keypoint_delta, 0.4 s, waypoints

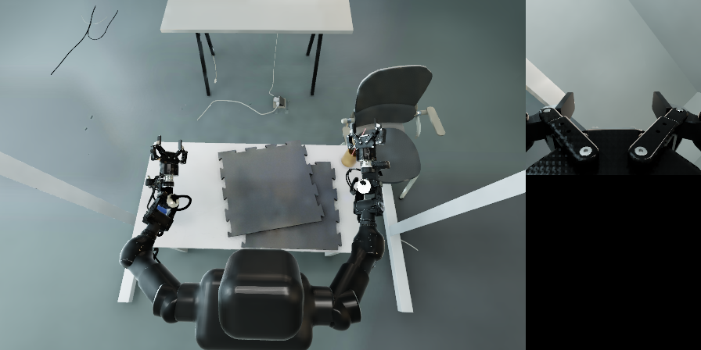R 392 843 574, 0 -29 96, 66 -72 -22, 88. L -400 904 539, -2 -25 97, -65 -73 -20, 88. Camera 1303, -1 93 38, 100 1 0

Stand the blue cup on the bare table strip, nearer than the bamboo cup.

L481585371445557503482513503
